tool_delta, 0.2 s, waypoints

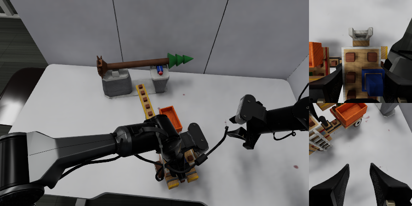R 242 531 281, -46 84 30, 41 -10 90, 41. L 69 578 196, 24 97 8, 30 0 -95, 63. Camera 697, 0 82 57, 100 0 0

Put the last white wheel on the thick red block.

R523534501492504514499 L500479500500500501458
